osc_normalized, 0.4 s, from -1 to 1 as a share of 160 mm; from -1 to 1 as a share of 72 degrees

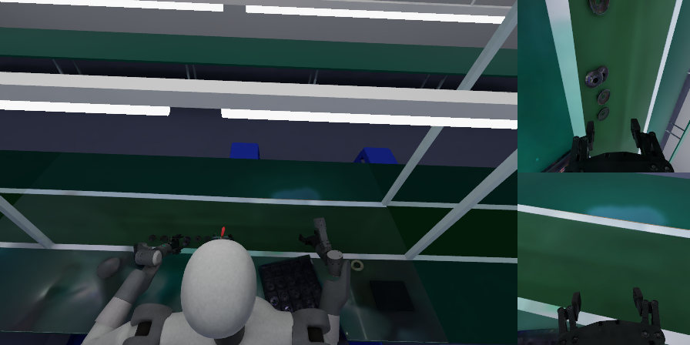R 468 -323 212, 80 20 -56, 28 -96 5, 70. L 450 324 117, 65 -17 -74, 76 5 65, 49. Camera -127 -54 1246, 70 -1 -71, 2 -100 3

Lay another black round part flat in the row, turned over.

[0.000, 0.000, 0.000, 0.000, 0.000, 0.000, -1.00, 0.033, 0.014, -0.075, -0.285, 0.060, 0.422, -0.40]
